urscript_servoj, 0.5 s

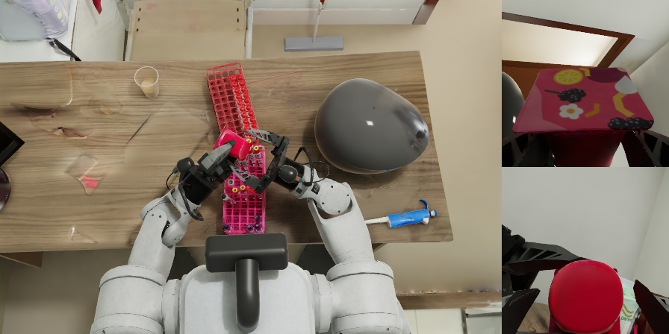R joints -101 -69 78 -108 18 -26 45, 367 14 257, 38 86 34, 81 -49 32, 81. L joints 112 -73 -80 -115 -110 37 -17, 371 18 255, 60 -71 37, -14 37 92, 49. Camera -46 -6 1268, 34 -1 -94, -3 -100 0
servoj([-1.7542, -1.2033, 1.3528, -1.8906, 0.3059, -0.4530, 0.7859]) # right
rq_move(5) # right
servoj([1.9523, -1.2805, -1.3988, -2.0001, -1.9230, 0.6423, -0.3027]) # left
rq_move(103) # left

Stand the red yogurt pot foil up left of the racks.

servoj([-1.8263, -1.1399, 1.4143, -1.8835, 0.3877, -0.5279, 0.8361]) # right
rq_move(0) # right
servoj([1.9315, -1.1915, -1.5042, -1.9899, -1.9849, 0.7141, -0.3056]) # left
rq_move(124) # left
